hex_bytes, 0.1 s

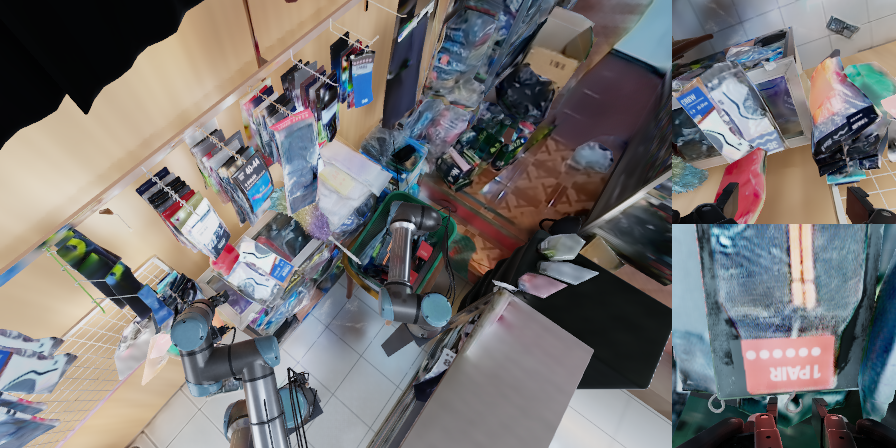R 406 2003 952, 21 97 7, -88 16 45, 32. L -401 1075 250, -24 88 42, -86 1 -51, 88. Camera 1501, 0 90 44, 100 0 0

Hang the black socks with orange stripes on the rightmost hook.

800800800800800800A21800800800800800800000
